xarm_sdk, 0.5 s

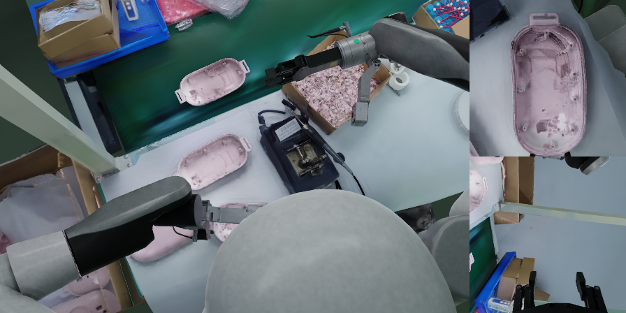R 417 -169 264, 12 99 -9, -8 10 99, 54. L 230 65 36, -8 -17 -98, -90 43 0, 37. Camera 123 47 1084, 21 -9 -97, -41 -91 0
right.set_servo_cartesian([416.6, -169.3, 264.2, 95.4, 5.0, 173.5])
right.set_gripper_position(665)
left.set_servo_cartesian([230.4, 65.5, 36.4, -179.8, -10.5, -115.5])
left.set_gripper_position(457)

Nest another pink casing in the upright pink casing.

right.set_servo_cartesian([416.5, -169.5, 264.1, 95.4, 5.0, 173.5])
right.set_gripper_position(669)
left.set_servo_cartesian([244.7, 71.8, 79.1, -180.0, -10.0, -110.2])
left.set_gripper_position(0)
